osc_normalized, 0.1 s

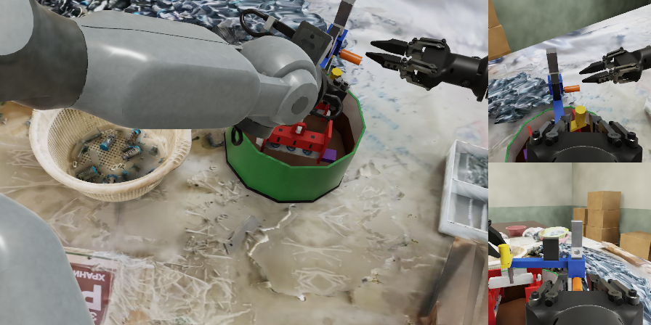R 690 -188 181, 48 86 -20, 87 -49 2, 30. L 594 -88 211, 62 -52 -59, -65 -76 0, 29. Camera 9 197 851, 55 -17 -82, -9 -99 14

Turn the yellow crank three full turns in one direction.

[0.000, 0.000, 0.000, 0.000, 0.000, 0.000, 0.32, -0.011, 0.005, 0.035, 0.000, 0.000, 0.000, 0.32]
